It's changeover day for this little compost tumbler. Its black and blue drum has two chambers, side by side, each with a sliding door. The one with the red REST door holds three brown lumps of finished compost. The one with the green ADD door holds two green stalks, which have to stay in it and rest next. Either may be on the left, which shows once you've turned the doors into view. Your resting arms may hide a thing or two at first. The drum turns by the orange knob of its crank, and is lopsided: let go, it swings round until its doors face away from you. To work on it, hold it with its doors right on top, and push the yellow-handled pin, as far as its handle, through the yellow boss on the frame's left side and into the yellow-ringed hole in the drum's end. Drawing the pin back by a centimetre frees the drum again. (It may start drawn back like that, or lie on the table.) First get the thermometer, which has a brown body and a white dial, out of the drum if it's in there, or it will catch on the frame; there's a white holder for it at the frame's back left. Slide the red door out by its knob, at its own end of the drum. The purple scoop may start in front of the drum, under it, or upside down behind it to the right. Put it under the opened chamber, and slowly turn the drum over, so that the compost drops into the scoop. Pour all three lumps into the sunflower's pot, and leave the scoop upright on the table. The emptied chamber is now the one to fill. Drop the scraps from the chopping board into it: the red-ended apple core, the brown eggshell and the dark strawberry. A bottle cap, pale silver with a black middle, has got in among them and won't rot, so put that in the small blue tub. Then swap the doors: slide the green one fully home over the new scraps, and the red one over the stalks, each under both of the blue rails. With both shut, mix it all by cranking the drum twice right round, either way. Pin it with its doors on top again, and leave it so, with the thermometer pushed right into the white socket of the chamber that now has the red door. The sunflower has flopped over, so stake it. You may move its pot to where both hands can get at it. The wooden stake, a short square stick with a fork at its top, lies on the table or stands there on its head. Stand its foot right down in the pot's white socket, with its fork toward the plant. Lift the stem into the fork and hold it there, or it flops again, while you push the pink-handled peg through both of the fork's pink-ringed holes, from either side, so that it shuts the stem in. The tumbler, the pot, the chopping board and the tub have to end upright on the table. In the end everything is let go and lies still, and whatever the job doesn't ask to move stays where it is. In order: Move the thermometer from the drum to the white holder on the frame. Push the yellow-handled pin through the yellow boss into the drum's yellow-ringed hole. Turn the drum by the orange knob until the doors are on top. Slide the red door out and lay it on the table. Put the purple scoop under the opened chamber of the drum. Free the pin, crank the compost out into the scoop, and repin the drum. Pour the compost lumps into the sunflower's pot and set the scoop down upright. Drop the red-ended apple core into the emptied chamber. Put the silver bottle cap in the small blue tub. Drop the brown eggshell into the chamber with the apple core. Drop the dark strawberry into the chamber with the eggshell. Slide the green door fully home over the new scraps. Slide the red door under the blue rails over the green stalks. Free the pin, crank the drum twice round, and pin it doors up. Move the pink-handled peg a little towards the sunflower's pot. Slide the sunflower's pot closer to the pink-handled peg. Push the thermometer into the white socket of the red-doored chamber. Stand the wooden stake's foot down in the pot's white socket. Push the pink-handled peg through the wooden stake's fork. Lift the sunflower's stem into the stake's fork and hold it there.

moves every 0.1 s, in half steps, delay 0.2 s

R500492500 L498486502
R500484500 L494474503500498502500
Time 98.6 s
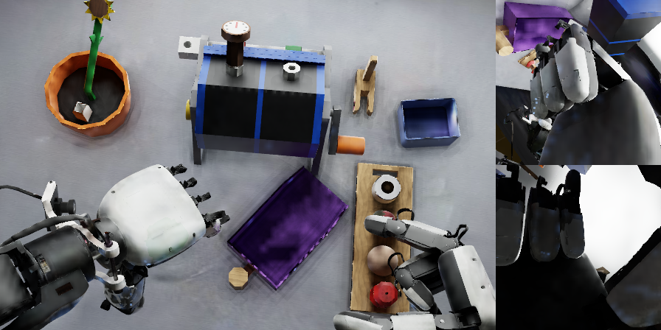C574 R532683268413479544464469412096 L479696274542577452574501567095

R499460494501502504500 L497460504
R498440488499502508500 L502454498500500500500
R509460525510496481480 L505436509503484496485
R523488566522490449480 L503418526507466495485
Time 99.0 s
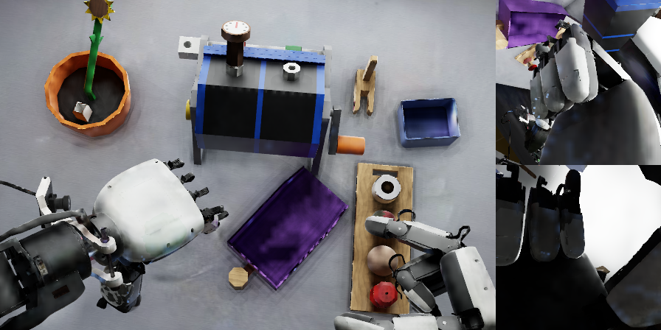C574 R532679267413477544464467413096 L479691274542577453574501568095

R531514601524486438475 L509424571496452499478
R531532613522484435484 L517436605482448502484
R527540617518482433480 L525448632468454502481
R517538613514480436486 L531452645462460499487
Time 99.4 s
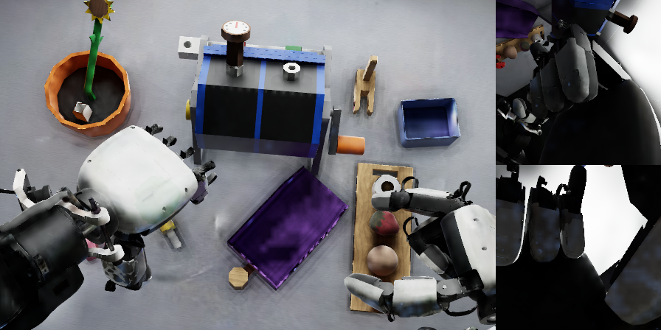C574 R536681278407507535465490407071 L479678281554575462554504584076

R517534613514478436483 L530468651455460496482
R516536611512478436489 L528480654451458492487
R492536580507482459494 L524490658454452484486
R462536549500486482500 L520496669457444479491
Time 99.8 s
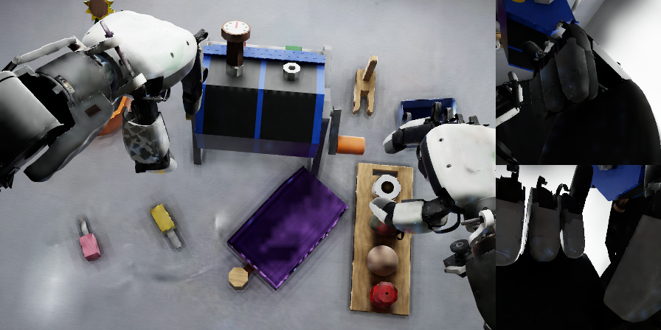C574 R543691299418552524481514403050 L482671306566563459530528591055

R464526519499490492500 L535512635467456482495
R476510505 L555524600474468487500
R492498503 L550524558485482494500
R505496505 L533518522494494501500
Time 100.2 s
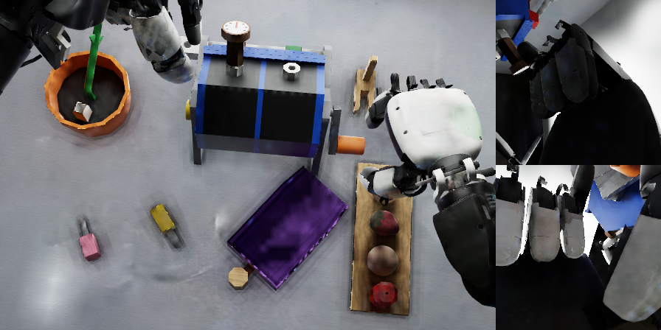C574 R538698307424563517492516402047 L486670330583545466510547588044

R504496503 L518506502
R504496503 L504504499
R502496502 L498504500
L500504500
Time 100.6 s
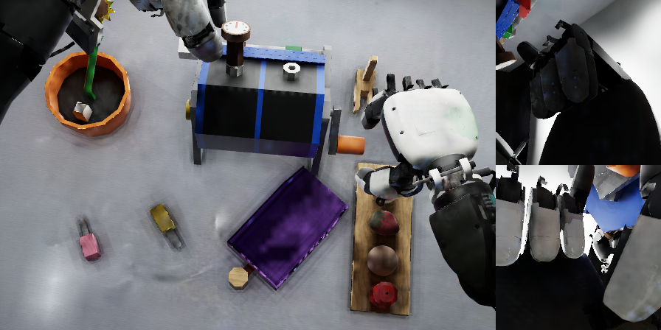C574 R538698307424563517491516402047 L491672332583544466509549587044

L500504500
hold
hold
hold
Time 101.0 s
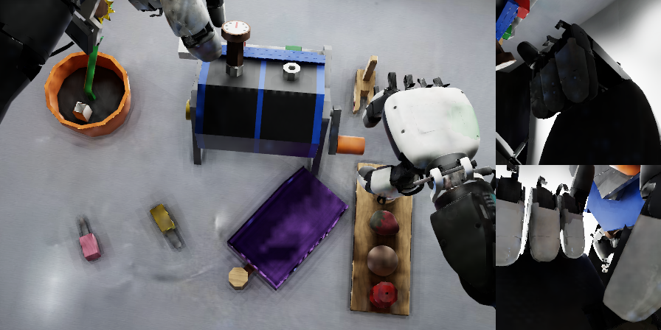C574 R538697307425563518491517402047 L491672332583544467509549587044

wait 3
L514512496498500498500
L527522490496498499500
L531524488496500499500
L529520488496502499500
L523512491
L515508494
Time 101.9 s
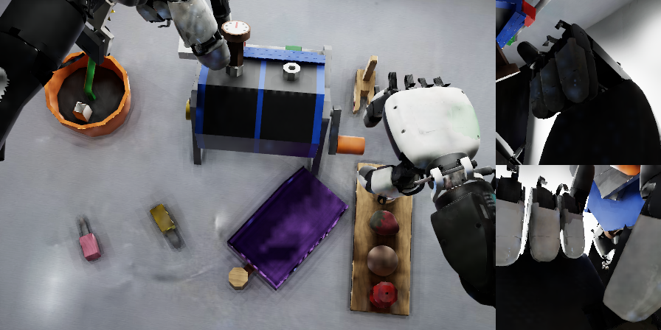C574 R539697307425563518491517402047 L494676331584542467507552585044

L510504497500502500460
L506502499500502500460
L504500499500500500474
L504498499500500500488
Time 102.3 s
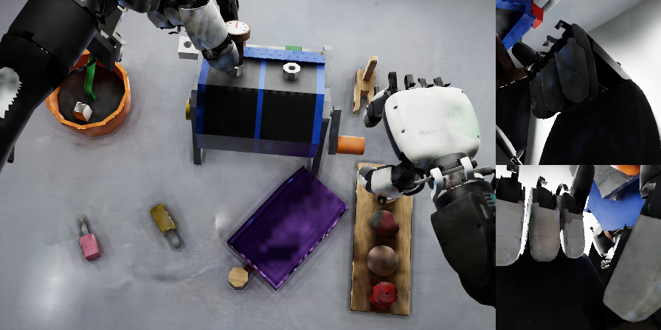C574 R539697307425563518491517402047 L496677330585542466508553585023

L504498498500502498488
L504498498500502498488
L503486508
L504474514
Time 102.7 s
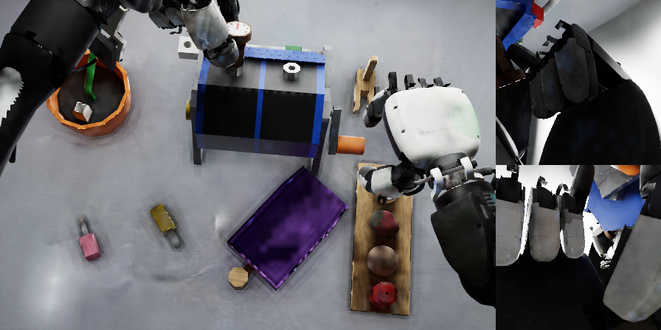C574 R539697307425563518491517402047 L496678330584542466508552585016

L505466522
L505458524
L503458526
L503460526
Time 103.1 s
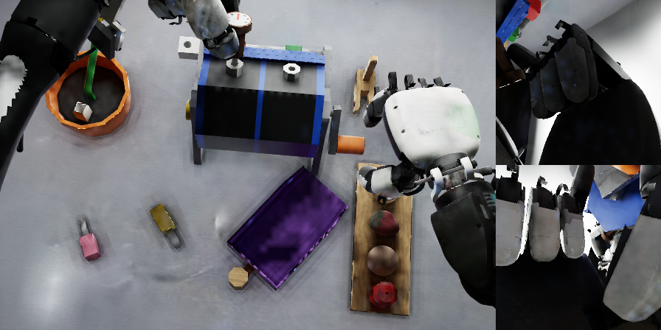C574 R539697307425563518491517402047 L496673333584542465508553584016

L504476518
L505490507
L504498499
hold
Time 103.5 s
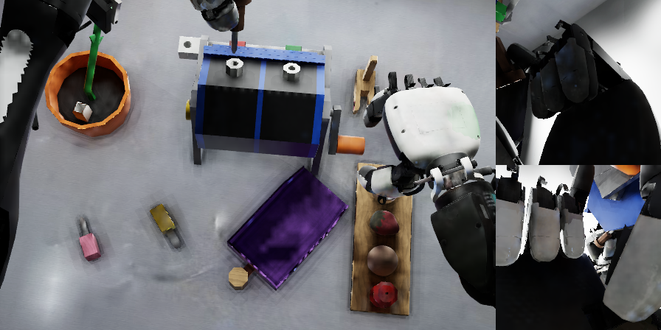C574 R539697307425563518491517402047 L497668336585541466508552585016

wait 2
L492482501514508486490
L486464502530516470490
L456498518549508461490
L424542534559492460490
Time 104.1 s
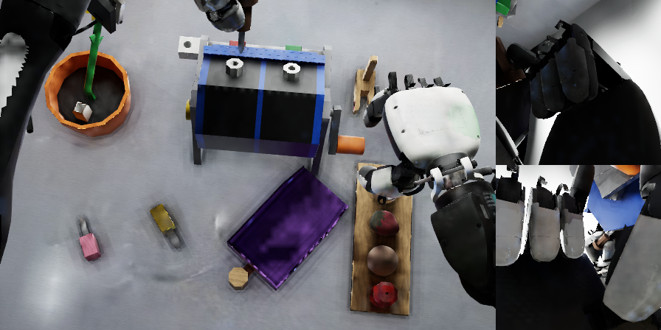C574 R539697307425563518491517402047 L499666335585537464516547587016

L427564526557478475490
L444560517553466487490
L473526497543470490490
L481528480518472502490
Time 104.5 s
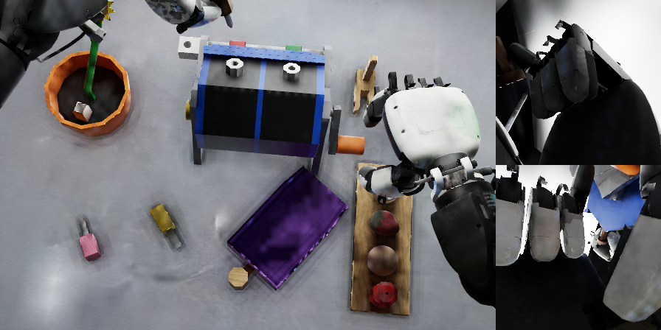C574 R539697307425563518491517402047 L491670342595527482517505598016

L460544475505456509490
L455530482494438519490
L454514488481424529490
L486516500479446523490
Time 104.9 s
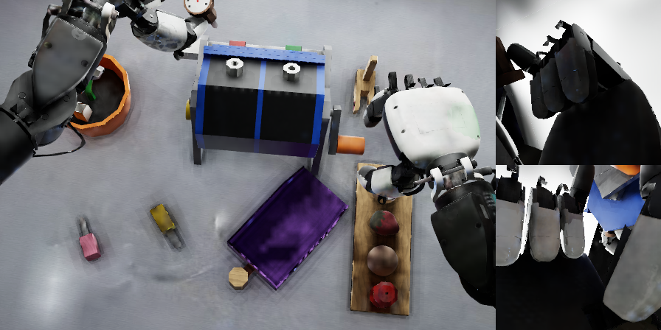C574 R539697307425563518491517402047 L485677340595530512490492599016

L509534511482470518490
L521530509491488509490
L515512506498496502491
L504502501500500500491
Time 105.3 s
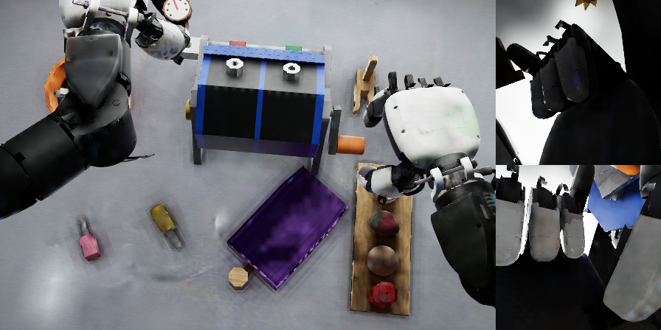C574 R539697307425563518491517402047 L480682340580547536459501591014

L494500503
L496500501
L496500501
hold
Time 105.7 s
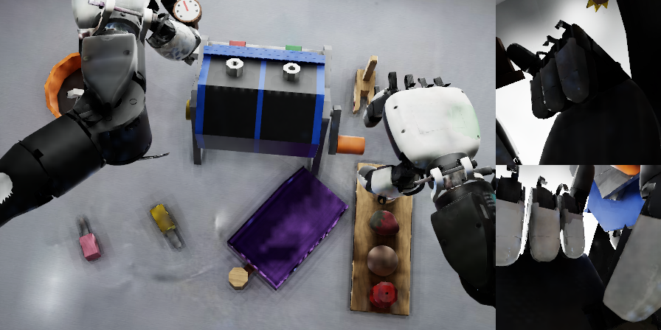C574 R539697307425563518491517402047 L482683341580548536458501591013

hold
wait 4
L498502500498500500491
L494504499
L494504499498500500491
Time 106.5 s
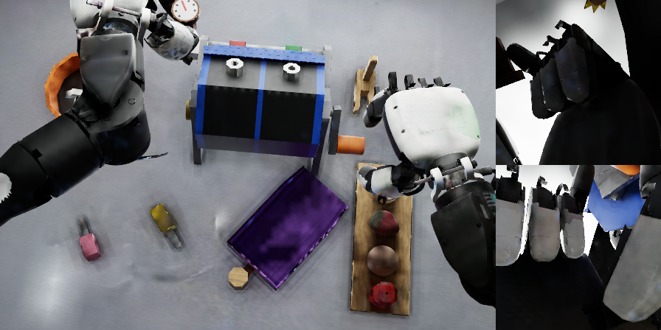C574 R539697307425563518491517402047 L481683341580548536458501591013

L494504499
hold
hold
hold
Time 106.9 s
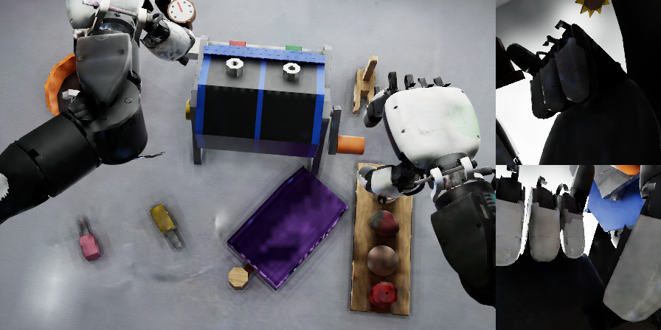C574 R539697307425563518491517402047 L480684341579548537457501590013

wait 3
L500502500
L502504502498500500491
L502512500
L502516502
L506518499
L506516497
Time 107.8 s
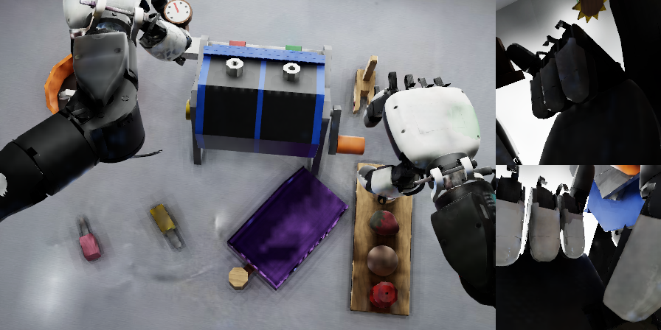C574 R539697307425563518491517402047 L479685341579549537457502590013

L505516495
L505518493
L505516493
L505516491
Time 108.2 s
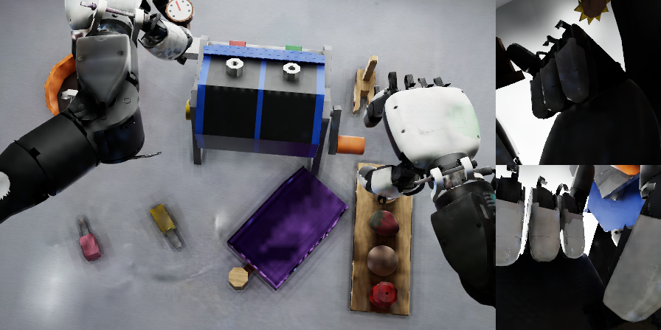C574 R539697307425563518491517402047 L479686342580547537457501590013

L505516491
L505516491
L503516492
L503516492
L503514492
L503514492
L503514492
L503514492
L503514492
L503514492
L503514492
L501514492
L503514492
L501496494
L500480498498500500492
L500476502
L501472506
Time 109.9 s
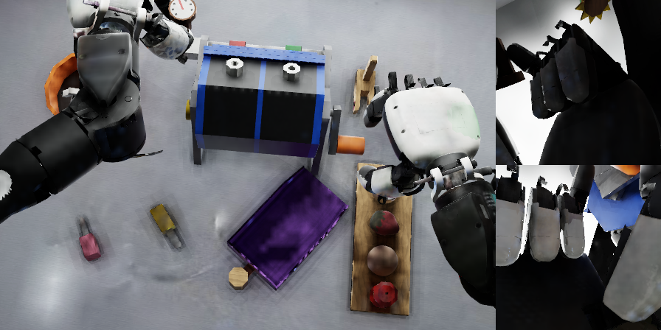C574 R539697307425563518491517402047 L480686342579549536458502591012

L501478506
L499480508506498497493
L499484506
L499486506
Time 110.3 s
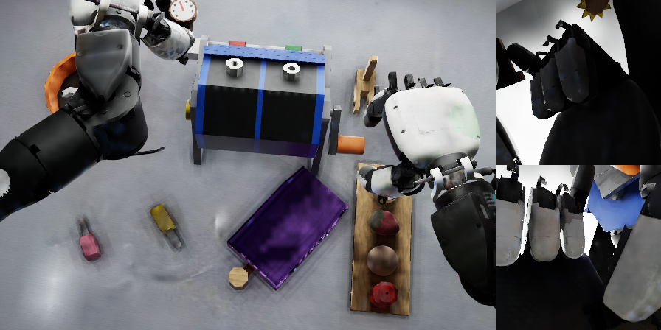C574 R539697307425563518491517402047 L480685341579550535458503591011

L499488506
L499488506
L499490504
L498492502
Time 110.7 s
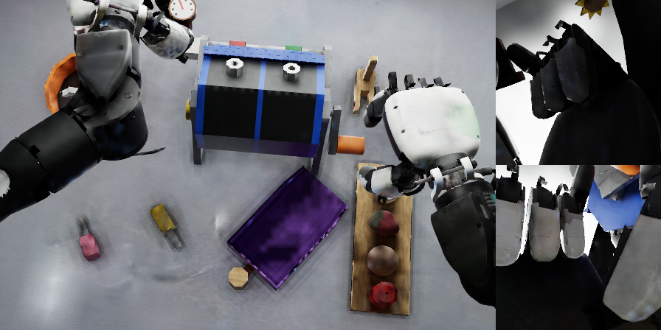C574 R539697307425563518491517402047 L480684341579549536457502590011

L500496500
hold
hold
hold
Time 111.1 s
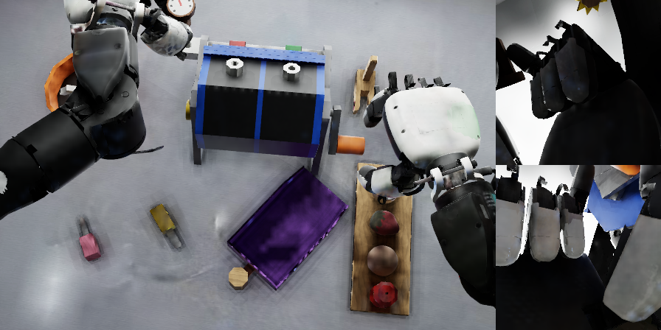C574 R539697307425563518491517402047 L480683342579548537457502590011

L502504498498500498493
L503510496
L501510496498500496493
L501508496
L499506496
L500504498
